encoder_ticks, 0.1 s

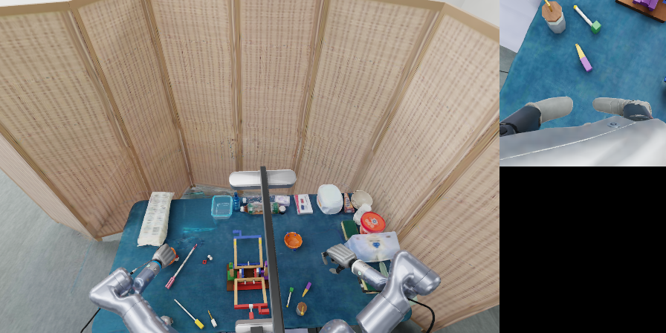R joints 48 -44 -26 -102 -89 61 15, 330 -331 172, -18 39 -90, 91 42 0, 21, tips -11 100 116, -23 126 134, -28 81 85, -45 83 78, -63 85 73. L joints -49 -68 22 -76 67 50 36, 429 425 56, 6 39 -92, 82 -55 -18, 25, tips -5 93 119, 14 120 146, 16 84 79, 34 90 74, 51 88 66. Camera -97 30 1247, 69 -3 -72, -4 -100 0
2595,1549,1754,890,1031,2743,2224,21,-11,100,116,-23,126,134,-28,81,85,-45,83,78,-63,85,73,1495,1272,2294,1182,2816,2620,2460,25,-5,93,119,14,120,146,16,84,79,34,90,74,51,88,66

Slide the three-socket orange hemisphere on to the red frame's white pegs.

2595,1549,1754,890,1031,2743,2224,27,-10,101,115,-23,126,133,-28,81,85,-45,83,78,-63,85,73,1519,1223,2298,1261,2840,2619,2427,23,-5,93,118,14,120,146,16,84,79,34,90,74,51,88,66
